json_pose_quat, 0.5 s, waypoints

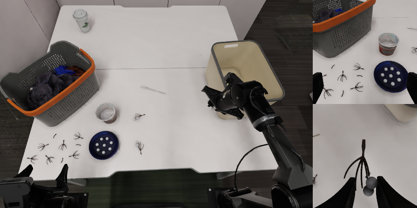R 320 -255 252, 31 5 -95, -59 -77 -23, 24. L 104 305 268, 88 0 -47, -1 -100 -2, 100. Camera -2 -2 866, 48 -5 -88, -3 -100 3
{"right": {"position": [0.320, -0.255, 0.252], "rotation": [0.077, -0.931, 0.330, -0.139], "gripper": 0.024}, "left": {"position": [0.104, 0.305, 0.268], "rotation": [0.005, -0.857, 0.011, -0.516], "gripper": 0.100}}

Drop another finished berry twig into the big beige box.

{"right": {"position": [0.409, -0.398, 0.267], "rotation": [0.065, -0.839, 0.506, -0.192], "gripper": 0.019}}
